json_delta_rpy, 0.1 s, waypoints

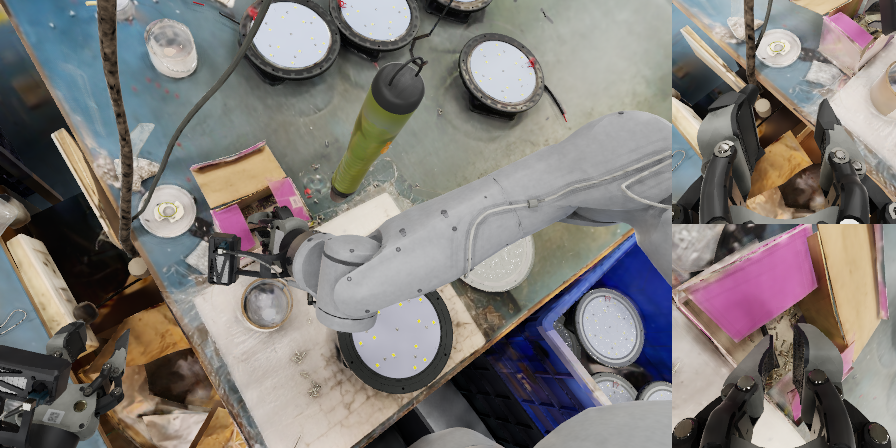R 493 49 64, 65 11 -76, 71 -45 54, 14. L 442 302 159, 65 -64 -40, -70 -71 0, 39. Camera 329 166 748, 14 -31 -94, -53 -82 19

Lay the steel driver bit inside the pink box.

{"right": {"position": {"x": -7.9, "y": -0.3, "z": 12.8}, "rotation": {"roll": -0.2, "pitch": 0.6, "yaw": 0.0}, "grip": 0.12}, "left": {"position": {"x": 0.1, "y": -0.9, "z": -0.5}, "grip": 0.32}}
